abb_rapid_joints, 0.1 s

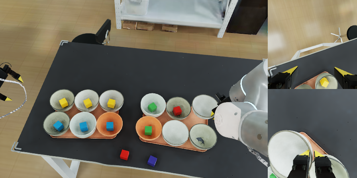R joints 68 -38 -63 126 -3 56 62, 584 -294 104, 20 16 -97, -74 -62 -26, 6. L joints -45 -21 74 99 11 42 -51, 562 553 174, 25 -7 -97, 93 -25 26, 84. Camera 89 -15 940, 57 7 -82, 13 -99 0
T_ROB_R: MoveAbsJ [67.6,-37.6,-63.5,126.3,-3.2,56.0,61.6], vmax, fine, tool0;
T_ROB_R: g_MoveTo 5.8;
T_ROB_L: MoveAbsJ [-44.6,-21.1,74.1,99.2,10.7,42.5,-51.2], vmax, fine, tool0;
T_ROB_L: g_MoveTo 83.8;

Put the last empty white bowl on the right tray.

T_ROB_R: MoveAbsJ [66.5,-38.0,-62.8,126.5,-3.1,56.5,61.5], vmax, fine, tool0;
T_ROB_R: g_MoveTo 0.0;
T_ROB_L: g_MoveTo 84.2;
